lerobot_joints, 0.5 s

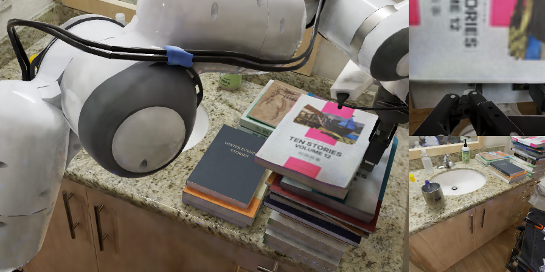R joints -51 25 -18 -82 8 107 54, 628 283 234, 1 2 -100, 59 81 2, 60. Camera 210 -266 813, 13 72 -68, 99 -10 8
{"j1.pos": -51.4, "j2.pos": 25.4, "j3.pos": -18.4, "j4.pos": -81.7, "j5.pos": 8.4, "j6.pos": 107.2, "j7.pos": 54.4, "grip.pos": 68}

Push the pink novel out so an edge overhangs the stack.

{"j1.pos": -50.2, "j2.pos": 24.8, "j3.pos": -18.5, "j4.pos": -76.1, "j5.pos": 4.1, "j6.pos": 99.5, "j7.pos": 53.5, "grip.pos": 68}
